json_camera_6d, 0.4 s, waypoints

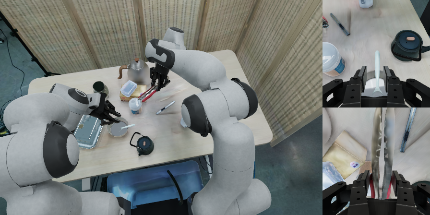R -29 -116 1124, -30 69 66, 68 64 -36, 33. L -223 52 1040, 65 36 66, 0 88 -48, 26. Camera 1096, -1 -48 -88
{"right": {"position": [-0.029, -0.116, 1.124], "rotation": [0.667, -0.346, 0.660, 0.683, 0.637, -0.357], "gripper": 0.033}, "left": {"position": [-0.223, 0.052, 1.040], "rotation": [0.757, -0.308, -0.576, -0.004, 0.879, -0.476], "gripper": 0.026}}

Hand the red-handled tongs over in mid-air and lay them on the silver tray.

{"right": {"position": [-0.085, -0.105, 1.120], "rotation": [0.662, -0.353, 0.662, 0.691, 0.630, -0.355], "gripper": 0.000}, "left": {"position": [-0.248, 0.017, 1.010], "rotation": [0.796, -0.379, -0.472, 0.111, 0.858, -0.501], "gripper": 0.060}}
